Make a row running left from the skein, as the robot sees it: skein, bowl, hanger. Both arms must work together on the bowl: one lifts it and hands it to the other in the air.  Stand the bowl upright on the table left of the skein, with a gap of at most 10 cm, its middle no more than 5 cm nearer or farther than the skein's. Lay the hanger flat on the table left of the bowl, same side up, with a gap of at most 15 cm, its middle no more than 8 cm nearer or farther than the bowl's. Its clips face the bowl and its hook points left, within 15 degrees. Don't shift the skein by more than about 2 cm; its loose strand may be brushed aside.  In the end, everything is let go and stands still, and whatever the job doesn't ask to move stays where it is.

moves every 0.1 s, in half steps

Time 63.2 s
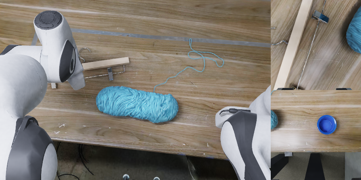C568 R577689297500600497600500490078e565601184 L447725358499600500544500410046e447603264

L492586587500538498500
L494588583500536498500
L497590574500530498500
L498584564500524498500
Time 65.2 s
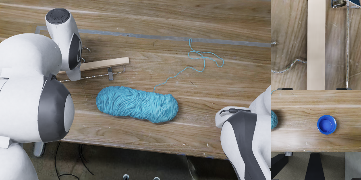C568 R577689297500600497600500490078e565601184 L445748377499600499518499402046e447621288

L501514508
L500510506
L500506504
hold
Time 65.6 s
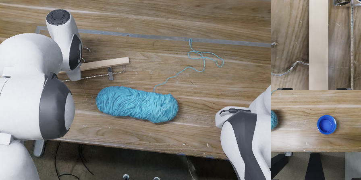C568 R577689297500600497600500490078e565601184 L445750378500600500517500401046e447622289

hold
L502496498
L502496498
L502496498
L500496496
L500496496
L500496496
L500496496
L500496496
L500498496
L500498496
L500498496
L500498496
L500498496
L500498496
L502512494
L503528490
L503542490
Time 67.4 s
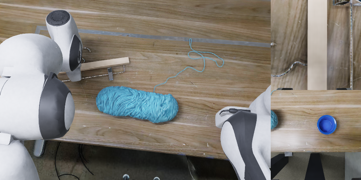C568 R577689297500600497600500490078e565601184 L445750377500600499517499401046e447622289

L504550494
L504550500
L502548504
L503538508
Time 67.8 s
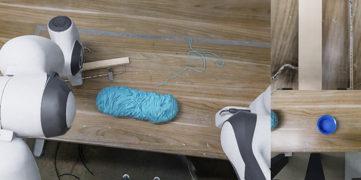C568 R577689297500600497600500490078e565601184 L446755375500600499517499401046e447624291

L503530510
L501522512
L501518512
L501518512
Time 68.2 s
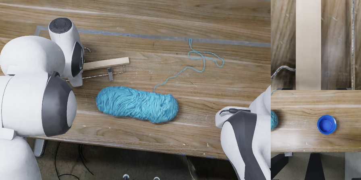C568 R577689297500600497600500490078e565601184 L446756375500600499517499401046e447625291

L501518512
L501516512
L501512512
L501508510
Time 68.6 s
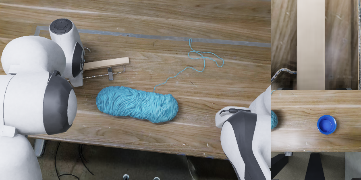C568 R577689297500600497600500490078e565601184 L446758376500600500517500401046e447626293

L500502506
hold
hold
L500496498500500500460
